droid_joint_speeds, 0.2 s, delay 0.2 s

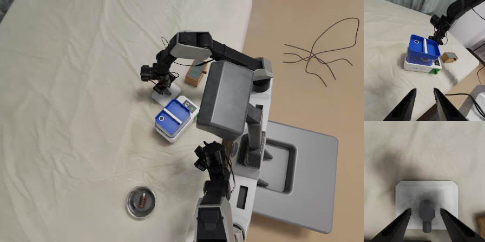R joints 13 132 -94 32 -5 39, 412 -231 47, 2 0 -100, -43 -90 -1, 49. L joints -71 91 -27 -25 24 -34, 165 42 214, 38 -54 -75, -43 -82 37, 30. Camera 207 206 1051, 7 -28 -96, -97 -26 0

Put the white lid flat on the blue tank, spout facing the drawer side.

[0.00, 0.02, -0.02, 0.03, -0.01, 0.00, 0.66, 0.00, 0.00, 0.00, 0.00, 0.00, 0.00, 0.68]
